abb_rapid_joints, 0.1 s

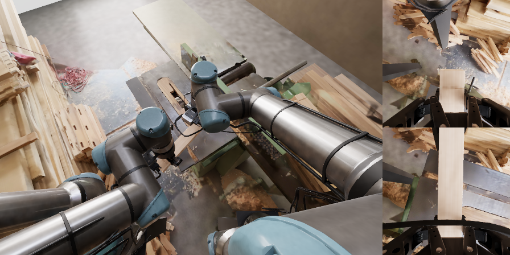R joints 101 -84 122 -128 -90 50, 423 -34 82, 1 0 -100, 63 78 0, 48. L joints 35 -110 144 -124 -90 -16, 270 95 81, 0 0 -100, 63 78 0, 48. Camera 73 3 753, 44 0 -90, 0 -100 0
T_ROB_R: MoveAbsJ [100.9,-83.9,121.6,-127.8,-90.2,50.1], vmax, fine, tool0;
T_ROB_R: g_MoveTo 47.9;
T_ROB_L: MoveAbsJ [35.2,-110.0,143.6,-123.8,-90.0,-15.8], vmax, fine, tool0;
T_ROB_L: g_MoveTo 48.0;

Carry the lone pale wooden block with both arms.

T_ROB_R: MoveAbsJ [106.0,-72.7,104.4,-121.3,-90.1,58.7], vmax, fine, tool0;
T_ROB_R: g_MoveTo 7.1;
T_ROB_L: MoveAbsJ [56.2,-101.9,135.4,-123.7,-90.1,8.9], vmax, fine, tool0;
T_ROB_L: g_MoveTo 7.5;
